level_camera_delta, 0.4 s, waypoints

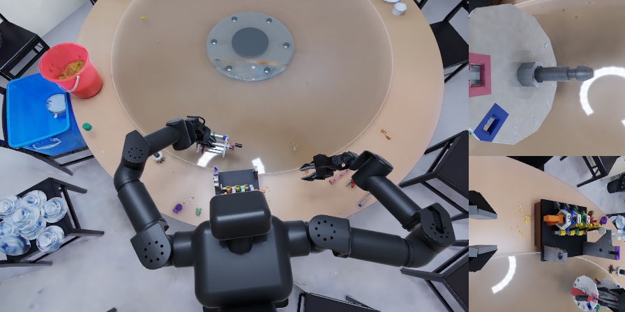R 292 1037 277, -64 76 -6, -9 0 100, 33. L -132 1151 471, 42 90 -8, 18 0 98, 20. Camera 1258, -2 94 33, 100 2 0

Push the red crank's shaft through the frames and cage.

R366513578499514480518 L500500500500500500480
